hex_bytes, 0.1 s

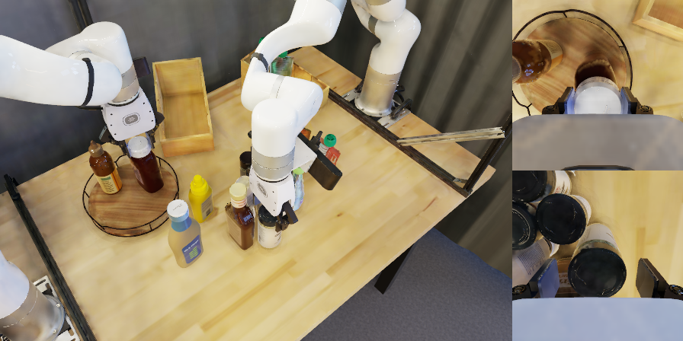R 31 769 499, 0 100 -1, 57 0 -82, 77. L -275 717 652, 0 100 0, 87 0 49, 50. Camera 890, 0 78 63, 100 0 0

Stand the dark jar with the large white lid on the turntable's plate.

8057FB80C8008008001D47FE7FC80A800800800979
